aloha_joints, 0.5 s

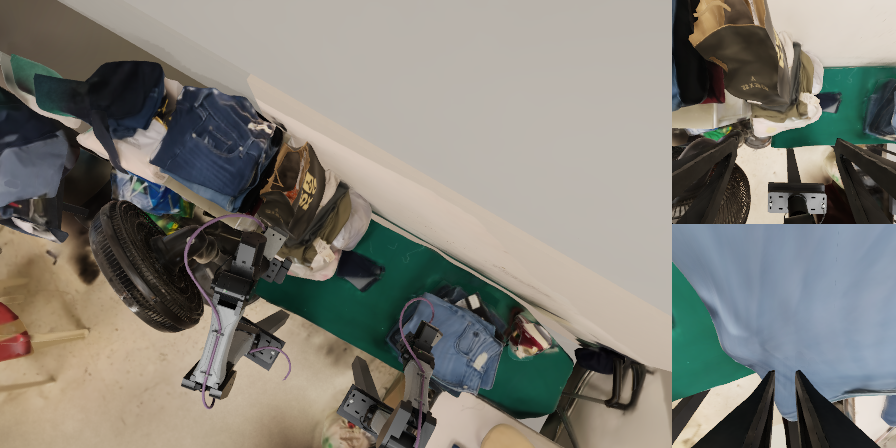R joints 3 96 36 -26 8 17, 241 -242 183, 7 -14 -99, -26 -96 12, 18. L joints 13 75 89 -79 6 12, 274 275 500, 45 -1 -89, -1 -100 0, 90. Camera 295 92 1698, 11 6 -99, 51 -86 0
[0.222, 1.303, 1.562, -1.377, 0.101, 0.201, 1.00, 0.054, 1.682, 0.636, -0.461, 0.145, 0.305, 0.20]

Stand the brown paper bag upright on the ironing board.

[0.222, 1.303, 1.562, -1.377, 0.101, 0.201, 1.00, 0.052, 1.586, 0.698, -0.614, 0.139, 0.305, 0.51]
